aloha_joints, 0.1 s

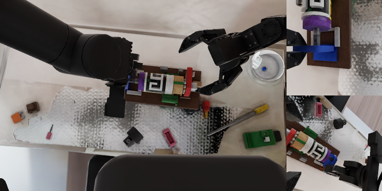R joints -122 -30 160 -106 -53 -22 24, 356 -51 160, -19 58 -79, 88 46 14, 100. L joints 70 157 33 -121 -23 17 -41, 385 105 64, 28 -1 -96, 2 100 0, 12. Camera 135 36 855, 21 2 -98, 9 -100 0
[1.224, 2.745, 0.570, -2.106, -0.400, 0.304, -0.721, 0.11, -2.127, -0.519, 2.801, -1.850, -0.926, -0.392, 0.419, 0.93]

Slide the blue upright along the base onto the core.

[1.232, 2.756, 0.581, -2.103, -0.391, 0.314, -0.732, 0.00, -2.127, -0.519, 2.801, -1.850, -0.926, -0.392, 0.419, 0.93]
